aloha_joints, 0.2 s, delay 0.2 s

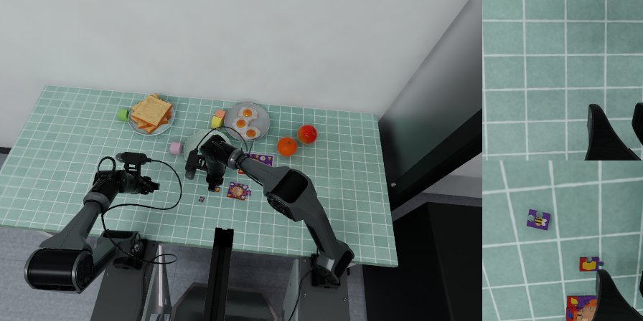R joints 55 128 -101 -1 68 -30, 257 67 44, 1 1 -100, 100 -9 1, 29. L joints 3 59 -23 -6 39 7, 194 300 81, 34 0 -94, -1 -100 0, 28. Camera -153 -37 979, 46 3 -89, 9 -100 2
[0.045, 1.037, -0.408, -0.096, 0.673, 0.127, 0.28, 0.962, 2.235, -1.771, -0.011, 1.184, -0.518, 0.29]

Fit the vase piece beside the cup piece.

[0.045, 1.037, -0.408, -0.096, 0.673, 0.127, 0.28, 0.976, 2.235, -1.697, -0.003, 1.118, -0.500, 0.30]
